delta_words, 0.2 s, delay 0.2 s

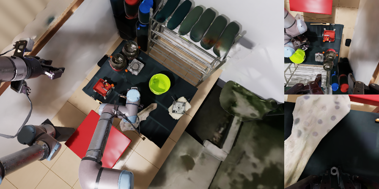R -52 1286 213, 0 100 -1, -88 0 48, 16. L -359 688 277, 24 88 40, -85 0 52, 60. Camera 1299, 0 98 22, 100 0 0

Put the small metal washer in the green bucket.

R right 1 up 28 away 1 tipaway 0 close 16 L right 0 open 1
